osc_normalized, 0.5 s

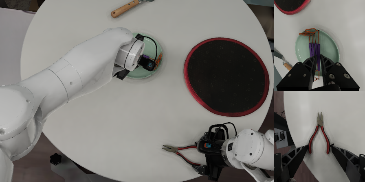R 265 -229 14, 9 32 -94, 97 -26 0, 72. L 577 -36 50, 35 -17 -92, -81 44 -39, 7. Camera 148 0 865, 36 -5 -93, -2 -100 5

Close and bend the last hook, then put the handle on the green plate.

[0.000, 0.000, 0.000, 0.000, 0.000, 0.000, -0.33, 0.064, 0.002, -0.070, -0.024, -0.010, 0.065, 1.00]
